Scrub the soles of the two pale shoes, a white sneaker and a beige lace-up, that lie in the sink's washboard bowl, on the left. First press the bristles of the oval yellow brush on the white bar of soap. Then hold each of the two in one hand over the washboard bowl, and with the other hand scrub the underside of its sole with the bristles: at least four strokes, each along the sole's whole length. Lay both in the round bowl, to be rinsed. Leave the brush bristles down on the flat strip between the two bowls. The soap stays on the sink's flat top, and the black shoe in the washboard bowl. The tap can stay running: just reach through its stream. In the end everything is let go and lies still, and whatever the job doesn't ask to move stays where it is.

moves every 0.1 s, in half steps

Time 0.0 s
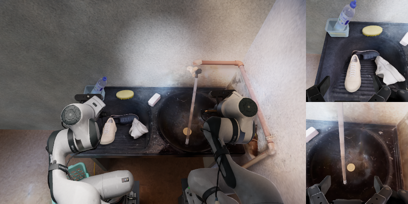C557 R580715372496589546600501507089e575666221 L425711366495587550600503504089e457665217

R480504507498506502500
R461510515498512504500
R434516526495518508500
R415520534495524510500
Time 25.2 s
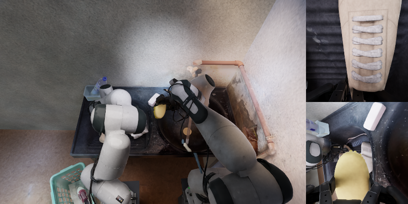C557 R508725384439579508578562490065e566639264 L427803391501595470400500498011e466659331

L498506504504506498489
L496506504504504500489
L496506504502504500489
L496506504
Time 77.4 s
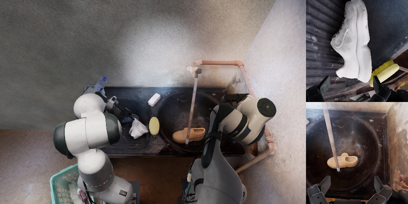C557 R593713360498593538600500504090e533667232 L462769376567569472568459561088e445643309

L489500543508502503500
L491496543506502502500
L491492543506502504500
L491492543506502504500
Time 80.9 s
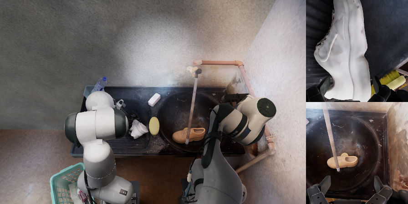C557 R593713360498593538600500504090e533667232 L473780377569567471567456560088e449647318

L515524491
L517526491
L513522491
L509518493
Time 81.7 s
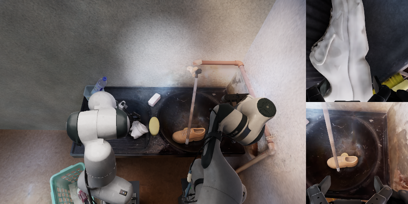C557 R593713360498593538600500504090e533667232 L475783377568567471568457560088e450648319

L500506496502500502460
L498502498502500502460
L502498498500500500460
L500500496498500502460
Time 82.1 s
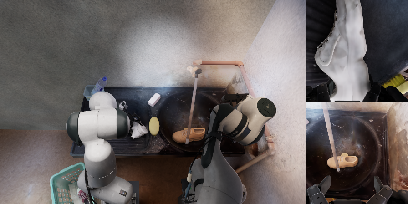C557 R593713360498593538600500504090e533667232 L475784376568568472568456559067e451648319

L498500496498500502460
L498500496498500502460
hold
hold
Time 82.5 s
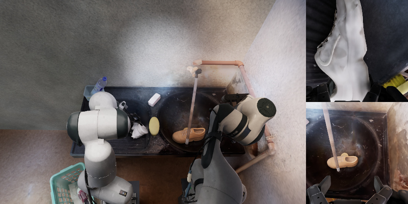C557 R593713360498593538600500504090e533667232 L475784376567568472568457559067e451648319

hold
hold
hold
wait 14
L494486498
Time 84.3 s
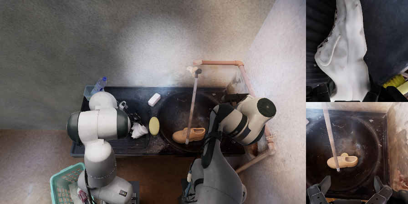C557 R593713360498593538600500504090e533667232 L475784376567569472569457559067e451647318

L490472501500504502490
L478440504500508506490
L467408512501514508490
L457390517507524513490
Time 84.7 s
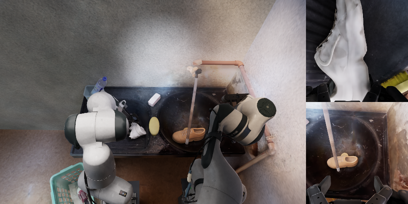C557 R593713360498593538600500504090e533667232 L471780374560572466574466557067e450645315

L454376525513532515490
L458388527515540517490
L464404522515544519490
L467424516515546519490
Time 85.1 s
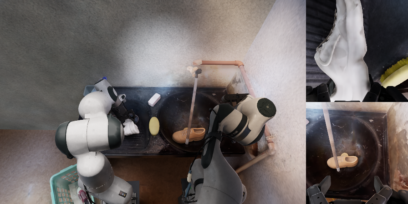C557 R593713360498593538600500504090e533667232 L462768374541581458588477542067e447642306

L467438512513548519490
L469446510511550519490
L469450508509550519490
L472452506509550521490
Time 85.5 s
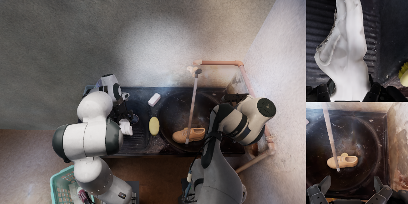C557 R593713360498593538600500504090e533667232 L455765372520587454597489523067e447640303

L472454504509550521490
L472456502507550520490
L472458498507550518490
L472464492505550518490
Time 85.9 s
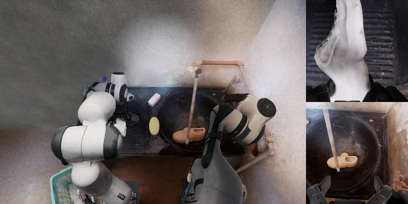C557 R593713360498593538600500504090e533667232 L448762372494589455600507500067e447639299

L473466488505550520490
L473470484505548520490
L473472484505548520490
L473476484503550520490
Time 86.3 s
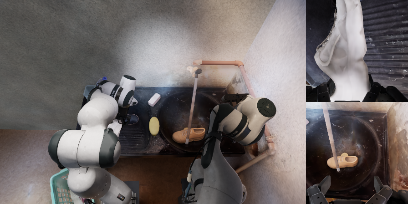C557 R593713360498593538600500504090e533667232 L441760369469587461595524478067e446638295

L473478486503550520490
L473484486503550520490
L473486488505550520490
L473492486503550520490
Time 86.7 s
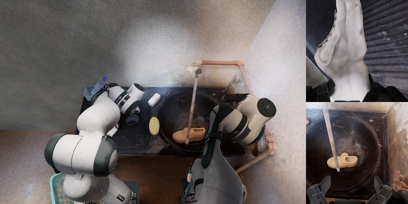C557 R593713360498593538600500504090e533667232 L433759367445579474580541456067e445637289

L473494484503550522490
L475502482501548522490
L477510482500548524490
L485526483499542520490
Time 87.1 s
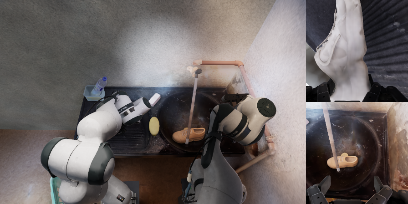C557 R593713360498593538600500504090e533667232 L428761364429570491561554442067e443637285

L493536485497534516490
L499538490495528512490
L500526498493520508490
L502522504492514505490
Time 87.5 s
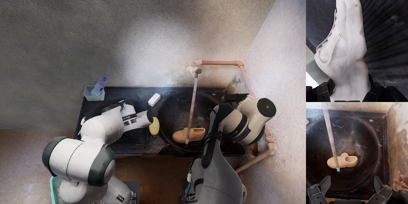C557 R593713360498593538600500504090e533667232 L426768361424565501549559436067e444637285

L503518508492510505490
L503516510492510505490
L505514510492508505490
L505512508492508505490
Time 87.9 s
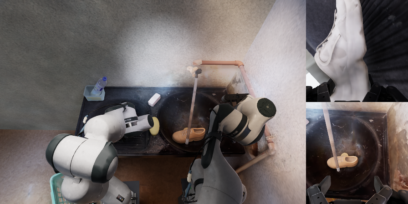C557 R593713360498593538600500504090e533667232 L426771361423563504546560435067e446637287

L505510508492508505490
L505510510492508505490
L503510510492506503490
L503504510490506503490
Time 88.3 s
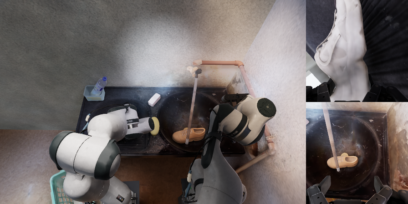C557 R593713360498593538600500504090e533667232 L426774360422562506543562434067e447637290

L503500510490504503490
L503496512490504501490
L505494512492502501490
L505492512492502501490
L503492512492502501490
L503492512492502501490
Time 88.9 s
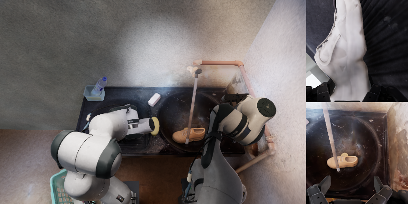C557 R593713360498593538600500504090e533667232 L427774361422562507543561434067e448638291

L501492510492502501490
L500494506492502501490
L498496502492500501490
L496496496494498502490
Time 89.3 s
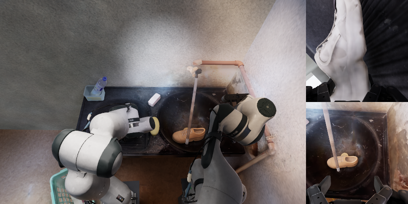C557 R593713360498593538600500504090e533667232 L427774362422562507541560431067e449638291

L496498494
L496498496
hold
hold
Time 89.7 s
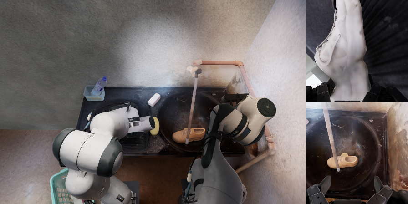C557 R593713360498593538600500504090e533667232 L427774362421561505542559431067e449638292

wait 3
L502502498
L500504496
L500506494
L501508492
L501508492500500500522
L501508492500500500522
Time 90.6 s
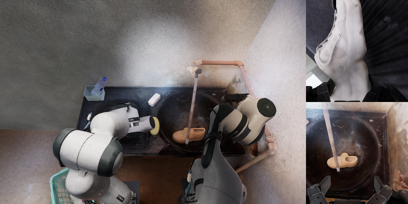C557 R593713360498593538600500504090e533667232 L427774362421561505542559431070e449638292

L501508492500500500522
L500506494502500500515
L500506494502500498506
L500506494
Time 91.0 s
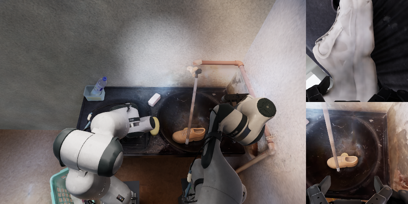C557 R593713360498593538600500504090e533667232 L427774362421561505541559431089e449638292

L498506494
L498506494
L500506494
L500506496
L500506496
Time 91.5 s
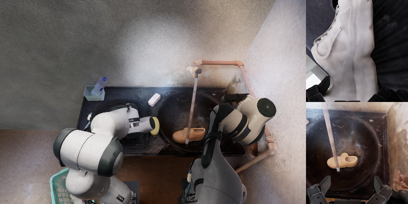C557 R593713360498593538600500504090e533667232 L427774361421561504542559431089e449638292

L502504500
L510498501500500498500
L518492499498498496500
L524486498498496494500
